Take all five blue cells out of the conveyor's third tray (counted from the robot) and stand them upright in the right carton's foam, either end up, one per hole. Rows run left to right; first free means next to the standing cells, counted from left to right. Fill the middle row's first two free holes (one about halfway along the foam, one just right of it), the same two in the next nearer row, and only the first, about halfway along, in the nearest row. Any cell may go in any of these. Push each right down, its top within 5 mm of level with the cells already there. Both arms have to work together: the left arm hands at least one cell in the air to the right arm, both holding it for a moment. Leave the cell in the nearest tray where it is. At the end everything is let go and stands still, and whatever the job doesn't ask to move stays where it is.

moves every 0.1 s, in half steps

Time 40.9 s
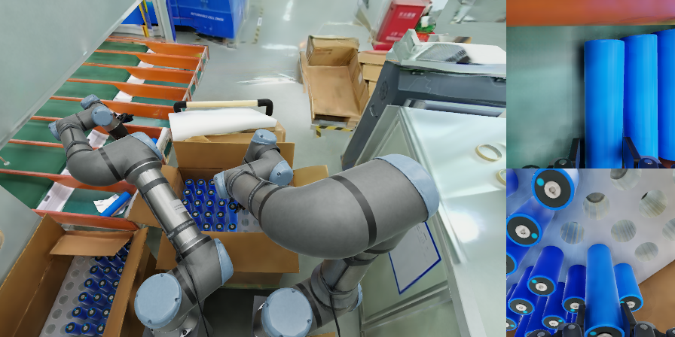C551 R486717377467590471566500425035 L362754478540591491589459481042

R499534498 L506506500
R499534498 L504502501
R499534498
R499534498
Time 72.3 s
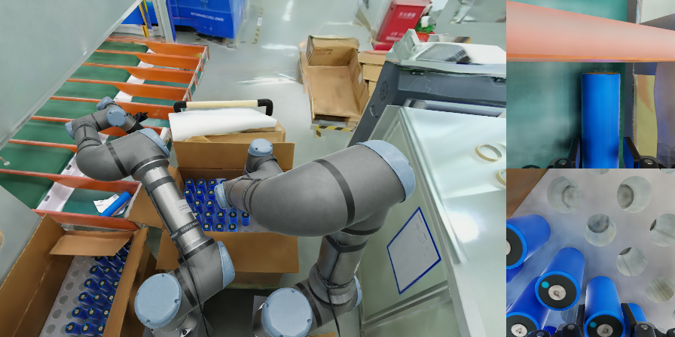C551 R498732389486598489569502427036 L385754484553585494584447491042

R500500500498500501514 L498500501500500500460
R500500500498500501509 L498500501500500500460
R500500500498500501509 L500500500500500500460
R500498500498500501509
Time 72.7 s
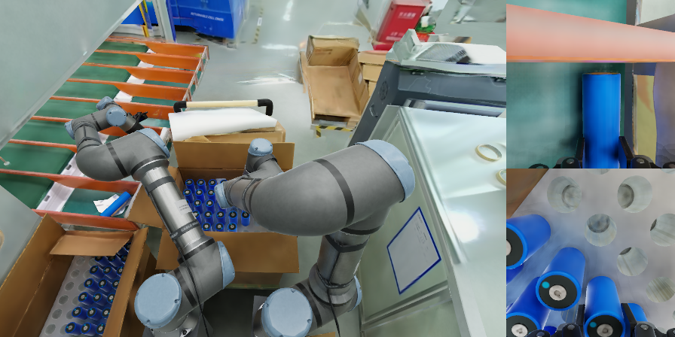C551 R498732389486598489569502427041 L385753484553585494584447491033

R499486498500500500509 L499498498500500500468
R500474500 L497496499500500500468
R500454500 L485468501501500502468
R500438500 L472442505500500506490
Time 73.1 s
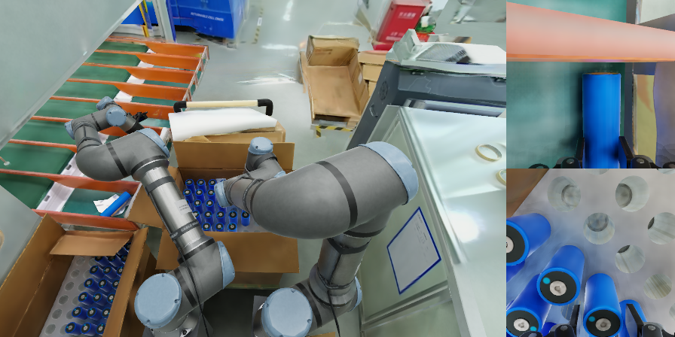C551 R498730389486598488569501427044 L385753484553585494584447491033

R501408502 L456404507503500528490
R500384500 L444372511507500551490
R495360504501498504500 L444338509509500571490
R489342506503496508500 L448314507510500583490
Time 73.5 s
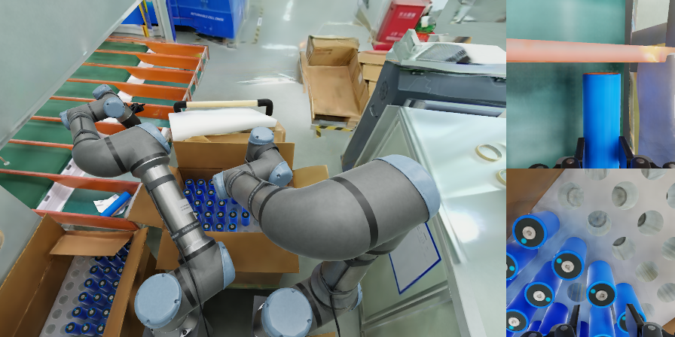C551 R498718389485598489569502427044 L378740485537593495592463490033

R474334515508492516500 L465302495506496580490
R459330522510488524500 L480296484502490573490
R439334531515482533500 L515306452490474550490
R424338539519478542500 L546318425480458528490
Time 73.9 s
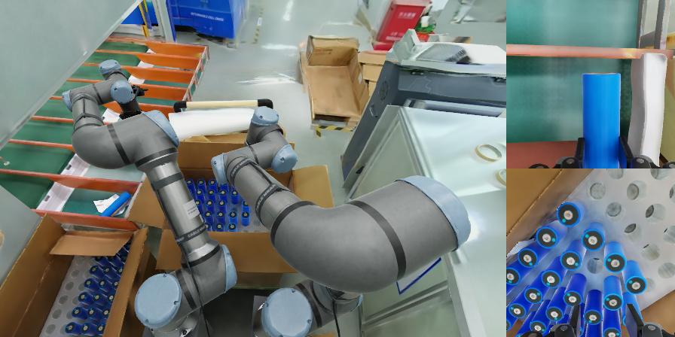C551 R492696392475597492572513432044 L376714482507600496600493496033

R416340544523476547500 L573328399472444510490
R411344548524474551500 L590338380468434498490
R407344549524474553500 L601344370465430491490
R406344551524472553500 L610348363462426488490
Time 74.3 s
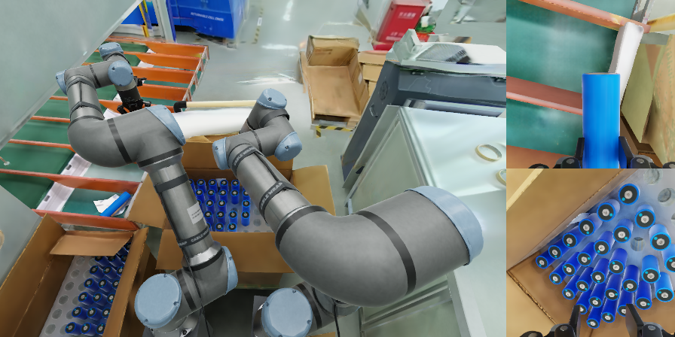C551 R483680397458591496574532440044 L385697470509599486598494521033

R404344552524472553500 L617356359461422486490
R404344552524472553500 L622362355459420485490
R406346551524472553500 L627370351459418485490
R406348551524474553500 L628378348458416483490
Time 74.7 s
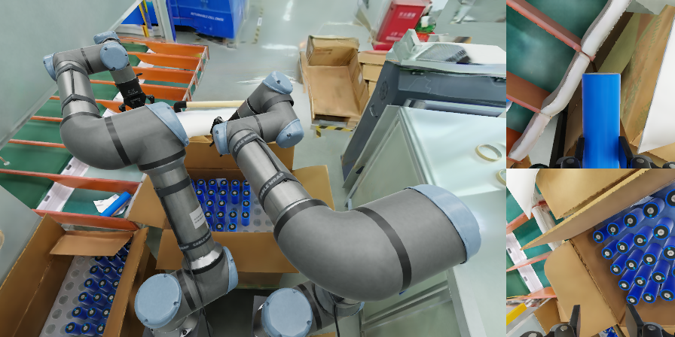C551 R471661404439580499571553453044 L400681453523594475585494552033

R411356548524474551500 L631386345456412483490
R414364544523476549500 L635394344456410481490
R416390539521480542500 L632404349456412483490
R417416537519482536500 L630410354458416483490
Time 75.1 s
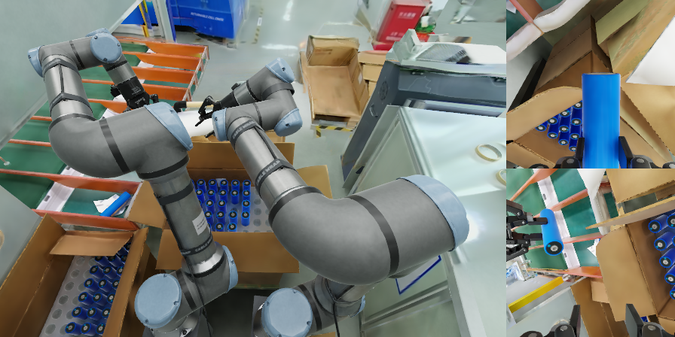C551 R460645409425566499562571465044 L415668434540587470560500580033

R422454531513486525500 L615422372463426485490
R426484523508490518500 L599434388468436486490
R440502516506494511500 L576450415475450489490
R453510512502498506500 L556462436480464492490
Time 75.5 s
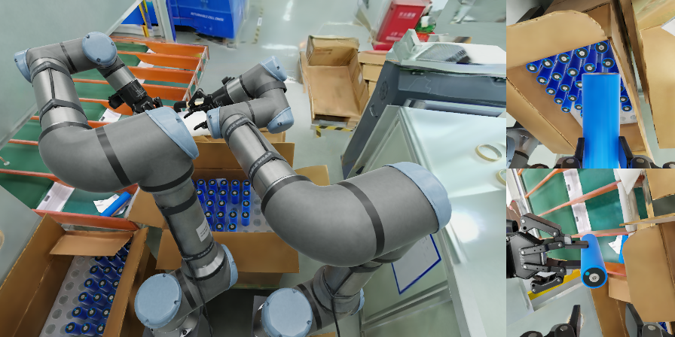C551 R452642412419559498557577472044 L428660421553580471536510593033

R470510506 L537476460488476496490
R482508504 L521484476493486498490
R490506501 L512490485496492499490
R496502499 L506494492
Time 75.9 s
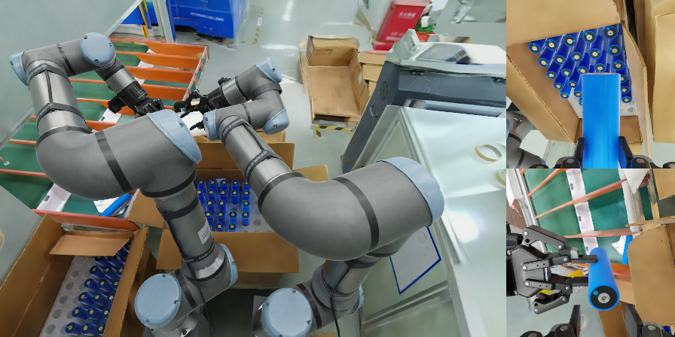C551 R449643413419558498556578472044 L431658417556578472529513595033

L504496494
L503498497
hold
hold
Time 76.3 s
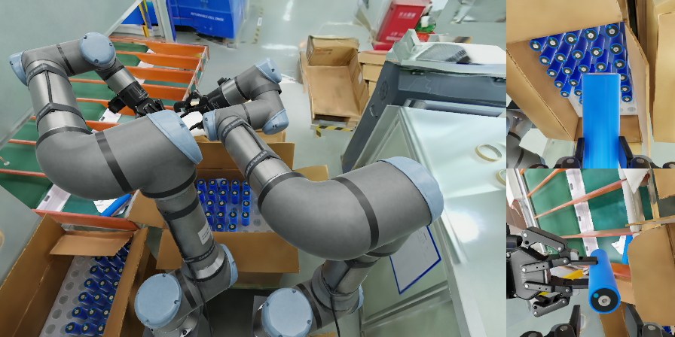C551 R449643413419558498556578472044 L431657417557578472528514595033

hold
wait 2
R492508501500498500512
R482518502500498500512
R466532505500498500512
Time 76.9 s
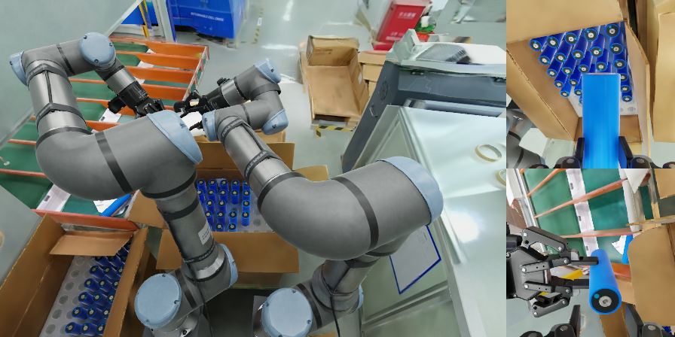C551 R448643413419558498556578472048 L431657416557578472528514595033

R454544507499498498512
R455542509497498499506
R460538507
R472526505
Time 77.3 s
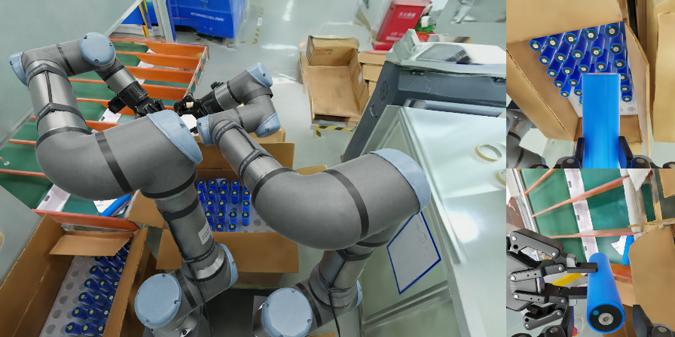C551 R443648414419559497557577472056 L431657417557578472528514595033

R482518504
R491510503
R496508501
R498506501
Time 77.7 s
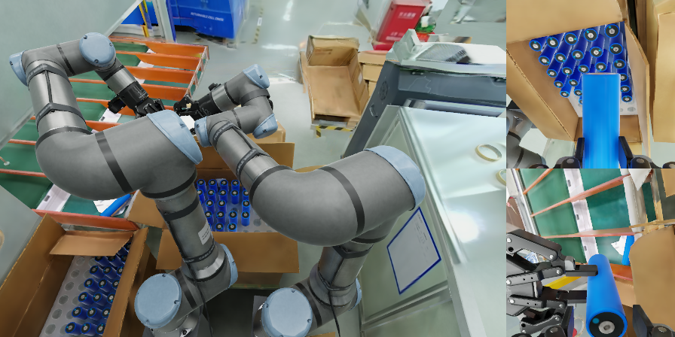C551 R441649414419559497557577472056 L431657417557578472528514595033

R498504501
hold
hold
hold
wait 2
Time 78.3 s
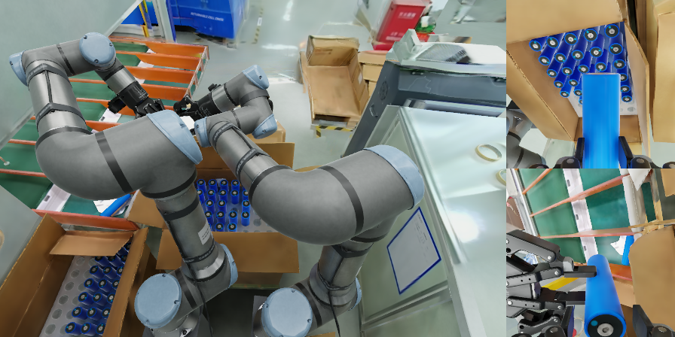C551 R441650414419559496557577472056 L431657417557578472528514595033

R500500500500500500460
R500500500502500499460
R500500500502500499460
hold
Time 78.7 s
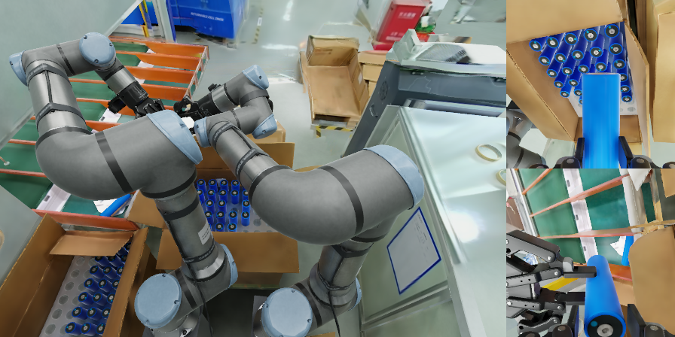C551 R441650414419559497557577472041 L431657417556578472528514595033

R500498500501500502460
R502498499501500502465
R502498499501500502465
R502496499500500500465
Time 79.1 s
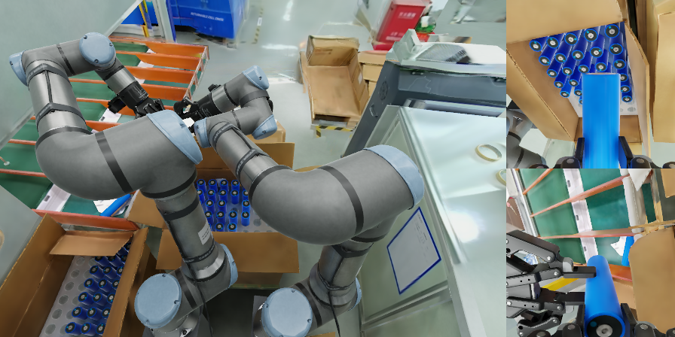C551 R441650414419559497557577472035 L431657417556578472528514595033

hold
hold
hold
hold
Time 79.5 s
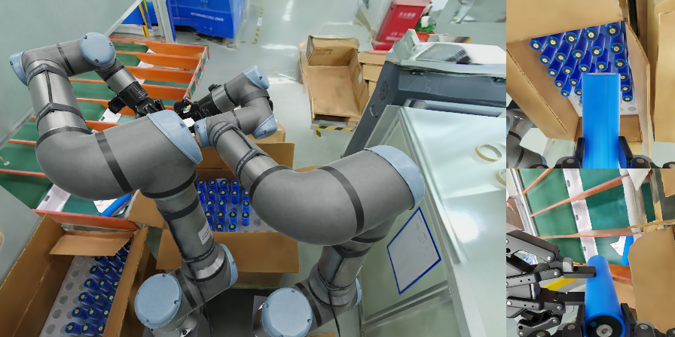C551 R441650414419559497557577472035 L431657416557577472529514595033

hold
hold
L496498501502500499518
L496498501502500499518
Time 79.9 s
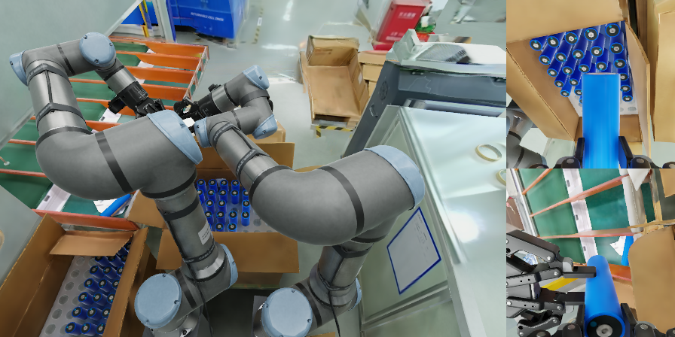C551 R441650414419559497557577472035 L432657416557577472529514595033

R501496502 L495496504502500499518
R503496501 L495494504502500499518
R520488495 L482478508500500500515
R537480491499502498490 L470464512
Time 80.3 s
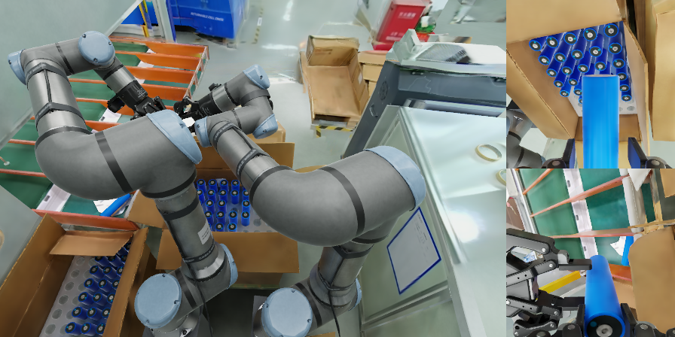C551 R442649414419559497557577472035 L431656417557578472529513595051

R564506476492510482490 L442456505
R586536462485518467490 L416452495
R611580443475528445490 L388458477
R632614427467536429490 L368466461
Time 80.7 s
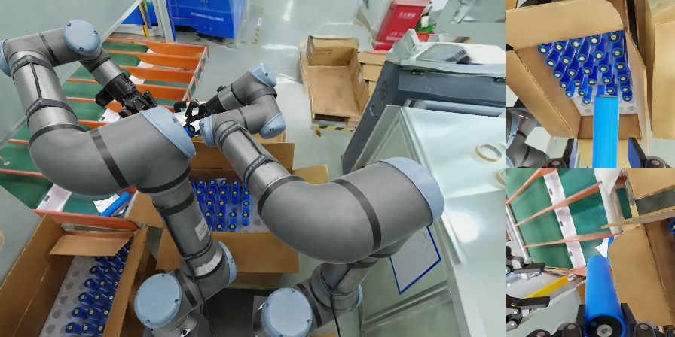C551 R451652410427568499564568464035 L422651417557577472529513595051

R645638417463542417490 L371474456
R652650408461544412490 L378480453
R658654406461546410490 L402486462
R659654403460546408490 L426490470
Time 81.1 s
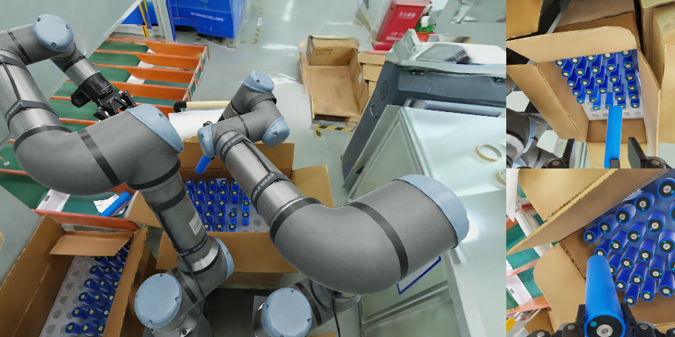C551 R469669400454589497574536443035 L408648412557577472529513595051

R640652416466540419490 L451494481
R619648428472534429490 L471496489
R584648450481522450490 L483498493
R554648467487514468490 L490500497
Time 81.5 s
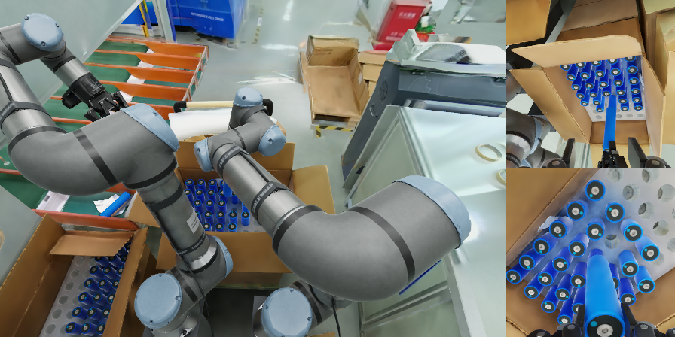C551 R484687391481598490571506429035 L403647410557577472529513595051

R531646481492508482490 L495500498
R516640490495504491490
R509616495
R503592497
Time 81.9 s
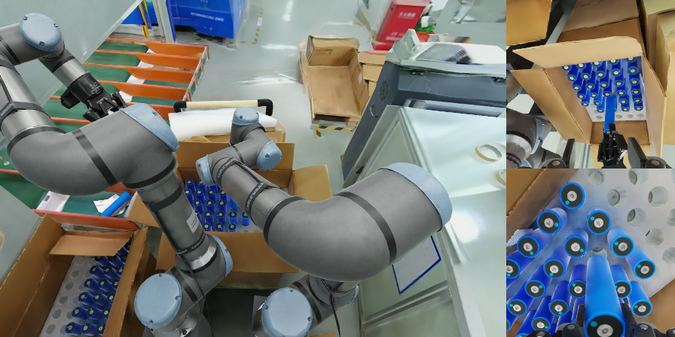C551 R486703389486598487569501428035 L403647410557577472529513595051

R503562497
R501538497
R501522497
R502514499
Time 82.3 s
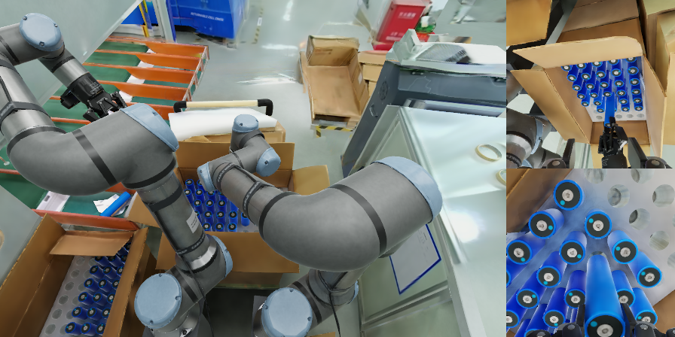C551 R486709389486598487569500428035 L403647410557577472529513595051

R502508499
R500506500
hold
hold
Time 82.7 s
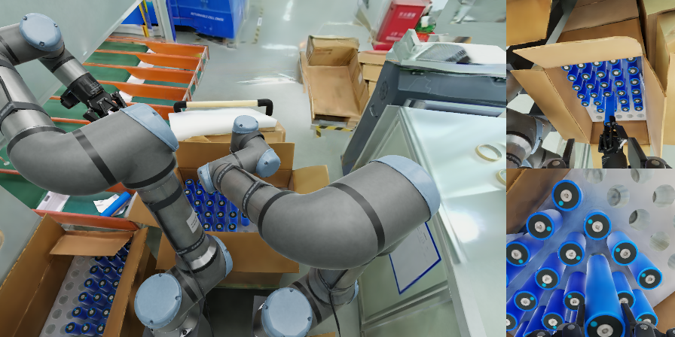C551 R486710389487598487569500428035 L403647410557577472529513595051

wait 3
R500504500
R500510500
R500514500
R500518500
R500520500
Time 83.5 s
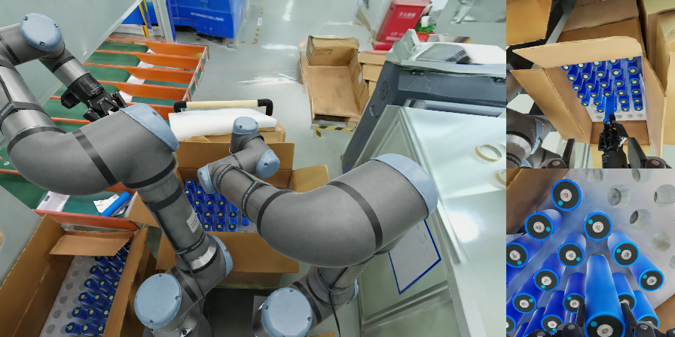C551 R486711389487598487569500428035 L403647410557577472529513595051

R500520500
R500520500
R500520500
R500524500
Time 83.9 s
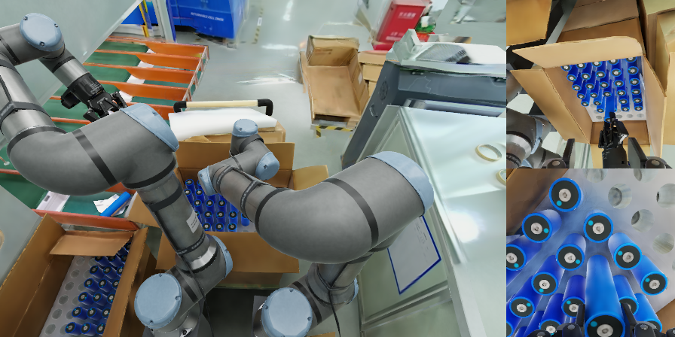C551 R486713389487598487569500428035 L403647410557577472529513595051

R500526500
R500528500
R500530500
R500530500
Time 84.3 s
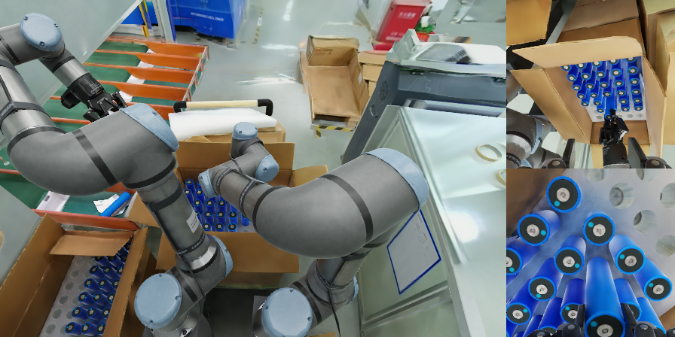C551 R486717389487598487569500428035 L403647410557577472529513595051

R500532500
R500532500
R500532500
R500532500
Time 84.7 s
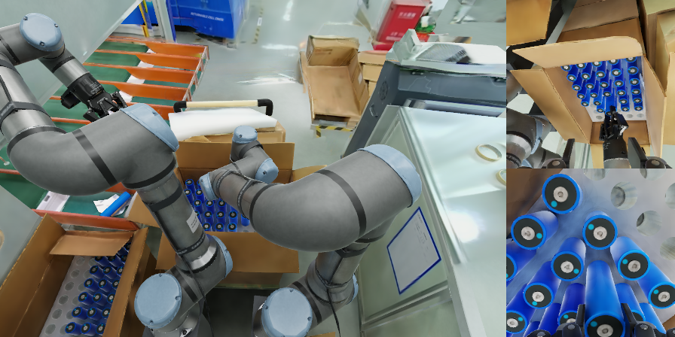C551 R486720389487598487569500428035 L403647410557577472529513595051

R500532500
R500532500
R500532500
R500532500
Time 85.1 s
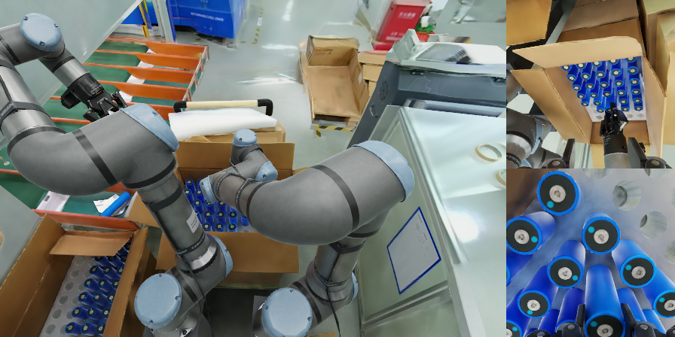C551 R486724389487598487569500428035 L403647410557577472529513595051

R500532500
R499532498
R499532498
R499530498
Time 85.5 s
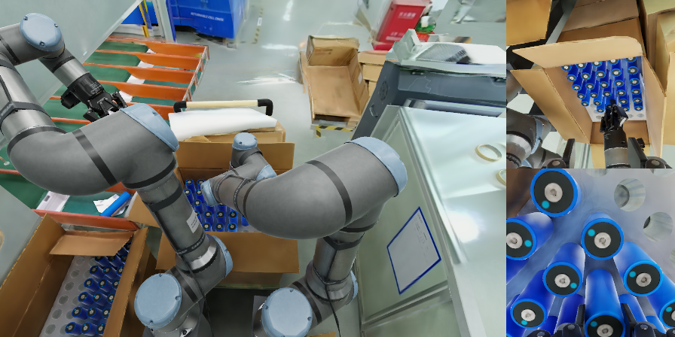C551 R486728389487598487569500428035 L403647410557577472529513595051

R500530500
R500528500
R500526500
R500518500
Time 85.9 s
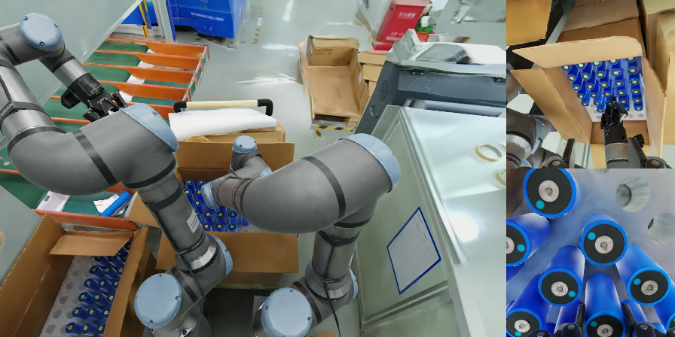C551 R486731389487598487569500428035 L403647410557577472529513595051

R500512500
R502506499
hold
hold
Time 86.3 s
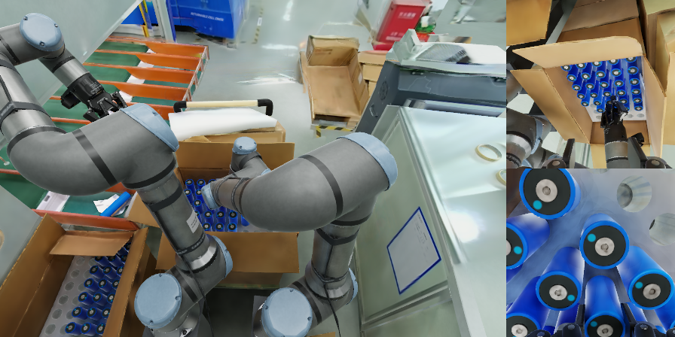C551 R486732389487598487569500428035 L403647410557577472529513595051

hold
hold
R500500500500500500514
R500498500500500500509
R500496500500500500509
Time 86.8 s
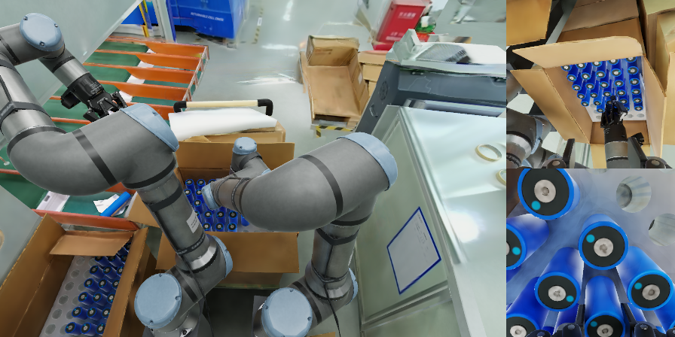C551 R486732389487598487569500428035 L403647410557577472529513595051

R500494500500500500509
R500474500500500500509
R498456501
R498424501
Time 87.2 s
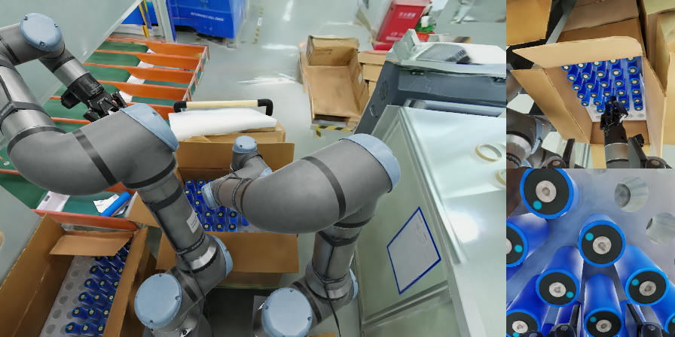C551 R486730389487598487569500428044 L403647410557577472529513595051

R498398501
R498372501
R500354500
R500358500
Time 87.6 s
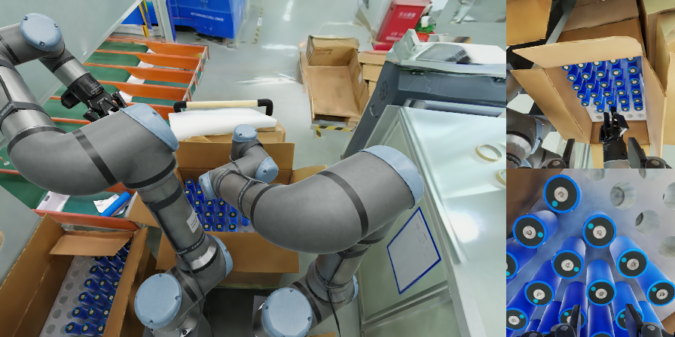C551 R486716389487598487569500428044 L403647410557577472529513595051

R500366500
R500394500
R500418500
R500446500
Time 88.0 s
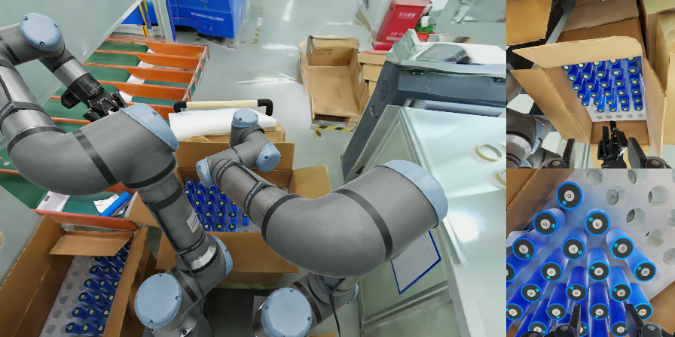C551 R486702389487598487569500428044 L403647410557577472529513595051

R500468500
R500482500
R500490500
R500494500
